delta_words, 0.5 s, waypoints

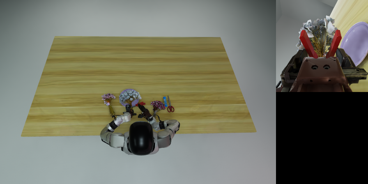R 22 1011 323, -59 3 80, 30 93 18, 54. L -48 1051 286, 18 82 54, -96 26 -8, 12. Camera 1167, 0 92 40, 100 0 0

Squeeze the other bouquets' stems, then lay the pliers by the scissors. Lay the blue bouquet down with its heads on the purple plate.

R right 12 up 5 away 2 tipaway 1 close 2 L down 1 tipaway 0 close 12
